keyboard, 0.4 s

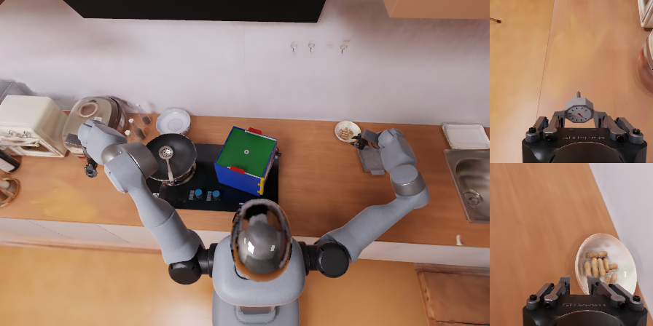R 555 1186 806, -20 80 56, 39 -45 80, 24. L -684 984 519, -49 87 -4, 1 5 100, 40. Camera 1257, -2 87 49, 100 2 0

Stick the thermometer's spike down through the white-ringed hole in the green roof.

R> x1 L> d47 r9 w12 q2 l2 x40
